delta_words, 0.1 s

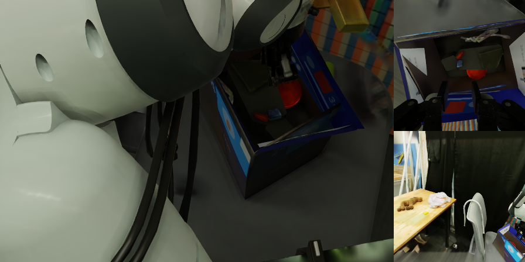R 100 923 512, 3 100 -2, -25 3 97, 35. Camera 810, -1 91 41, 100 1 0

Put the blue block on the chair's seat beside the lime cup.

R right 10 down 49 away 7 tipaway 1 tipleft 1 close 1
